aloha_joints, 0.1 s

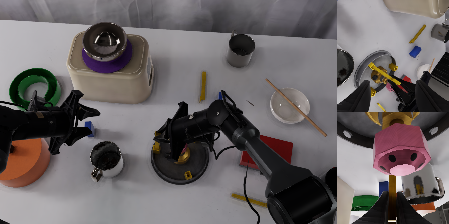R joints 22 118 -86 51 50 98, 350 51 108, 2 67 -74, -99 12 8, 8. L joints 10 84 -58 -52 60 -15, 338 219 209, 41 -58 -71, 62 -39 68, 47. Camera 5 6 981, 43 3 -90, 7 -100 0
[0.170, 1.460, -1.016, -0.899, 1.048, -0.267, 0.48, 0.391, 2.068, -1.493, 0.892, 0.865, 1.715, 0.08]

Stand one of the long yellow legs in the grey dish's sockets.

[0.170, 1.460, -1.016, -0.899, 1.048, -0.267, 0.48, 0.435, 2.053, -1.489, 0.800, 0.814, 1.782, 0.00]
